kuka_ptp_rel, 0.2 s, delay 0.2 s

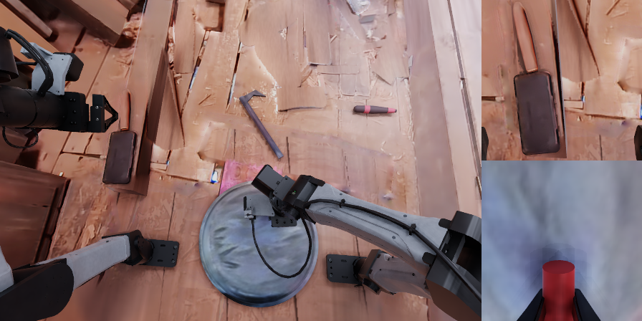R joints 57 94 52 -42 -6 -39, 140 -61 27, -3 15 -99, 99 12 -1, 18. L joints 13 77 99 -84 6 12, 275 354 311, 46 0 -89, -1 -100 0, 98. Camera 52 8 714, 33 6 -94, 8 -100 -3

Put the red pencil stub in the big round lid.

R: PTP_REL {A1 0.06, A2 1.17, A3 1.21, A4 -0.90, A5 0.14, A6 -1.15}
R: GRIP(11.0)
